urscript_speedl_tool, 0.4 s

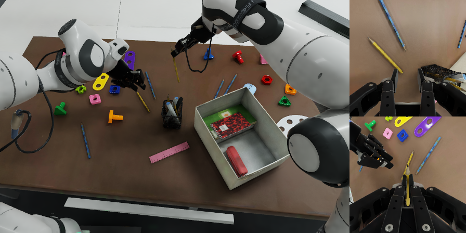R -12 613 633, -69 73 -1, 50 48 72, 6. L -157 730 569, 46 89 5, 88 -44 -15, 37. Camera 847, -2 86 51, 100 2 0

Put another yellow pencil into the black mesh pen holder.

speedl(in_tool([-0.033, -0.104, 0.039, 0.21, 0.13, -0.61]), a=5) # right
rq_move(255) # right
speedl(in_tool([0.038, -0.046, 0.044, 0.26, -0.32, -0.60]), a=5) # left
rq_move(146) # left
